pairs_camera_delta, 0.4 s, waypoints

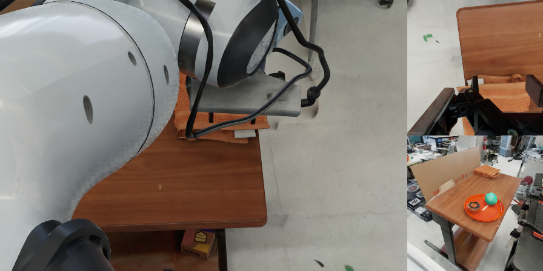R 45 -30 830, -1 53 85, -100 -4 1, 61. Camera 884, 0 -51 -86

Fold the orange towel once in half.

position x=+11 y=-46 z=+84 rotation rx=+1.2 ry=-1.4 rz=-2.6 grip=+1
